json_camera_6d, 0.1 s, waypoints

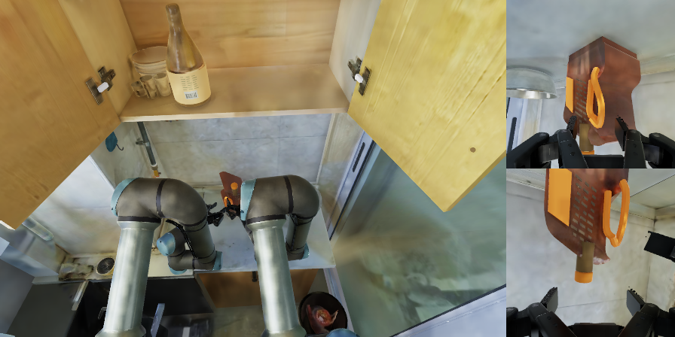R -76 120 1095, -44 -62 65, -89 39 -23, 87. L -160 184 1137, 56 -36 75, -82 -40 42, 52. Camera 1123, -3 -69 -73
{"right": {"position": [-0.076, 0.120, 1.095], "rotation": [0.109, 0.682, 0.724, -0.892, 0.388, -0.232], "gripper": 0.087}, "left": {"position": [-0.160, 0.184, 1.137], "rotation": [-0.149, 0.844, 0.515, -0.818, -0.398, 0.415], "gripper": 0.052}}

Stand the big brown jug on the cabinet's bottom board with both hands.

{"right": {"position": [-0.077, 0.127, 1.107], "rotation": [0.098, 0.686, 0.721, -0.893, 0.380, -0.240], "gripper": 0.087}, "left": {"position": [-0.161, 0.190, 1.148], "rotation": [-0.158, 0.844, 0.513, -0.815, -0.405, 0.415], "gripper": 0.052}}
